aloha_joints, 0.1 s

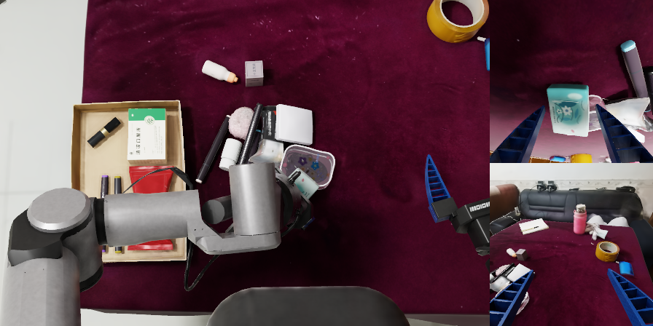R joints 28 -8 -31 -131 98 -50 33, 343 -322 246, 94 24 -26, 25 -97 -1, 102. L joints -57 23 -74 -96 -142 -68 51, 326 -72 45, 24 -25 -94, 73 68 0, 68. Camera 127 18 1151, 23 -1 -97, -2 -100 0
[-0.996, 0.405, -1.292, -1.673, -2.475, -1.188, 0.892, 0.66, 0.487, -0.138, -0.547, -2.295, 1.704, -0.867, 0.581, 1.00]

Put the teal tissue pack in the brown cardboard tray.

[-0.989, 0.394, -1.297, -1.655, -2.480, -1.177, 0.890, 0.67, 0.487, -0.138, -0.547, -2.295, 1.704, -0.867, 0.581, 1.00]
